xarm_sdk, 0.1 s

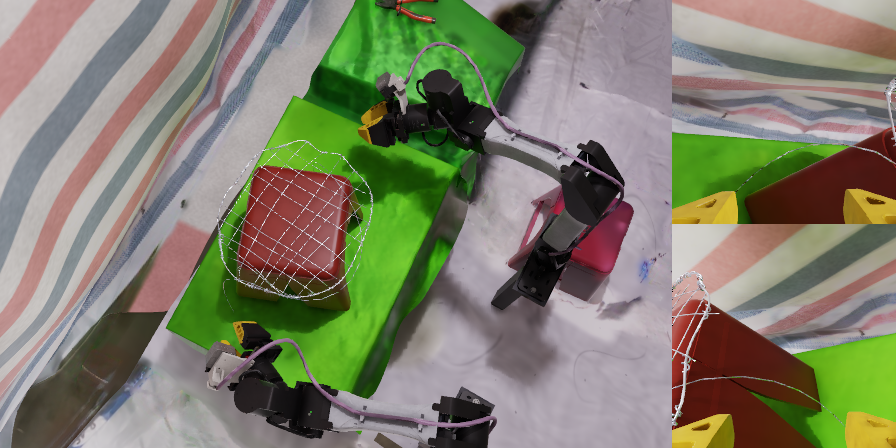R 477 -203 261, 82 48 -31, 26 -79 -55, 45. L 476 297 270, 87 -35 -34, -13 -84 52, 43. Camera 212 365 1583, 15 -26 -95, -86 -50 0
right.set_servo_cartesian([476.7, -203.3, 261.0, -119.3, -50.8, -36.3])
right.set_gripper_position(402)
left.set_servo_cartesian([476.4, 297.0, 270.1, 123.4, -51.3, 40.7])
left.set_gripper_position(387)

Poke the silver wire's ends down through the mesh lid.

right.set_servo_cartesian([483.2, -193.9, 242.5, -117.7, -64.6, -25.7])
right.set_gripper_position(404)
left.set_servo_cartesian([487.7, 288.3, 244.2, 124.2, -63.7, 29.5])
left.set_gripper_position(396)
